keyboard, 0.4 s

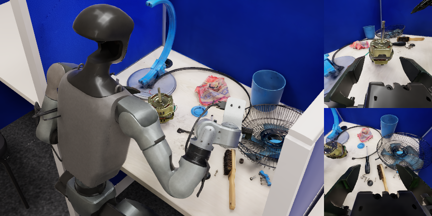R 193 804 795, 21 61 77, 95 6 -31, 82. L -86 892 1010, 99 14 -2, -3 10 -99, 82. Camera 992, 0 67 74, 100 0 0

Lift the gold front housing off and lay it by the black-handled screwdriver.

-
